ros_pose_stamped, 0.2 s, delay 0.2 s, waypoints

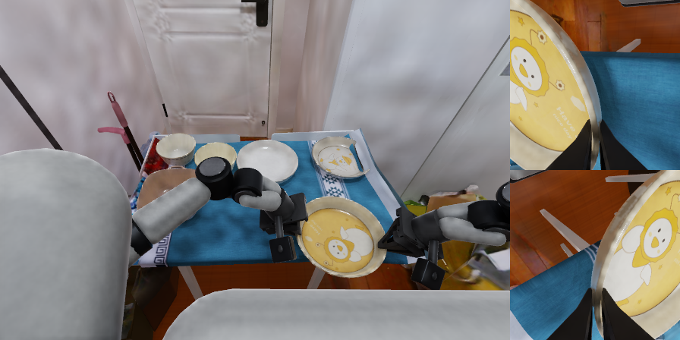R 330 -223 33, 15 44 -89, 28 84 46, 7. L 366 -36 29, -2 -46 -89, 4 88 -46, 6. Base. Camera 63 60 547, 69 0 -72, 1 -100 0
right_pose: {position: {x: 0.3299, y: -0.2227, z: 0.0332}, orientation: {x: 0.155, y: 0.959, z: 0.235, w: 0.040}}
right_gripper: {position: 0.0074}
left_pose: {position: {x: 0.3663, y: -0.0360, z: 0.0291}, orientation: {x: -0.023, y: -0.971, z: 0.239, w: 0.004}}
left_gripper: {position: 0.0060}
base: {forward: 0.0000, left: 0.0000, turn_left: 0.000}

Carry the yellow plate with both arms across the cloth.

right_pose: {position: {x: 0.3379, y: -0.2047, z: 0.0638}, orientation: {x: 0.155, y: 0.959, z: 0.236, w: 0.039}}
right_gripper: {position: 0.0000}
left_pose: {position: {x: 0.3657, y: -0.0166, z: 0.0666}, orientation: {x: -0.023, y: -0.971, z: 0.238, w: 0.006}}
left_gripper: {position: 0.0000}
base: {forward: 0.0000, left: -0.0001, turn_left: -0.003}
